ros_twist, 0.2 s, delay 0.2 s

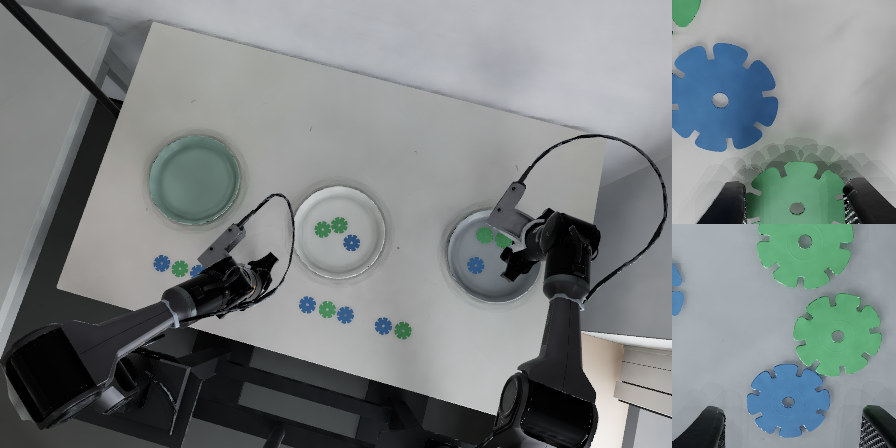R 416 -316 52, -2 1 -100, 94 -33 -2, 43. L 210 134 19, 1 -1 -100, 89 -45 1, 32. Camera 224 -37 986, 15 6 -99, 29 -96 -1

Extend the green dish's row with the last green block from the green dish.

right_twist: {linear: {x: 0.001, y: -0.002, z: 0.000}, angular: {x: 0.00, y: 0.00, z: 0.00}}
right_gripper: {position: 0.043}
left_twist: {linear: {x: 0.002, y: -0.001, z: 0.001}, angular: {x: 0.00, y: 0.00, z: 0.00}}
left_gripper: {position: 0.025}
